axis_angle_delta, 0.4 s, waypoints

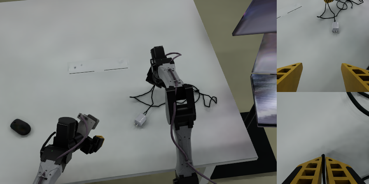R 520 -200 52, 36 3 -93, -47 -86 -21, 3. L 234 94 164, 58 -53 -62, -67 -74 0, 65. Camera -396 1 1326, 56 -7 -82, -13 -99 0

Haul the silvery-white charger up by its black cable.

right position: -0.2 -1.0 -2.0; rotation: -0.20 0.98 0.06 3.0; gripper: 0.0
left rotation: -0.22 0.91 0.36 0.1; gripper: 6.6
